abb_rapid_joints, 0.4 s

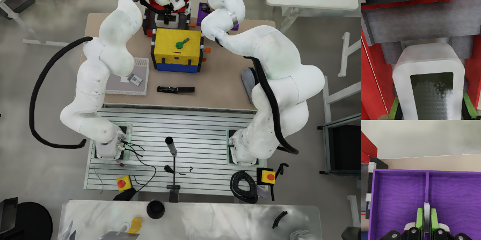R joints 73 3 -49 -114 -14 138 41, 614 -166 227, 45 -3 -89, -8 -100 0, 8. L joints -23 45 -7 -59 13 101 65, 677 89 91, 1 14 -99, -100 9 0, 71. Camera -173 -29 1164, 22 1 -98, 4 -100 0
T_ROB_R: MoveAbsJ [73.4,3.2,-49.2,-113.6,-14.5,137.7,40.7], vmax, fine, tool0;
T_ROB_R: g_MoveTo 7.7;
T_ROB_L: MoveAbsJ [-23.1,45.2,-7.3,-58.6,13.4,100.6,65.5], vmax, fine, tool0;
T_ROB_L: g_MoveTo 70.9;

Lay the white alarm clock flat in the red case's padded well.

T_ROB_R: g_MoveTo 0.3;
T_ROB_L: MoveAbsJ [-23.2,45.7,-7.0,-61.2,13.6,103.5,65.0], vmax, fine, tool0;
T_ROB_L: g_MoveTo 30.7;
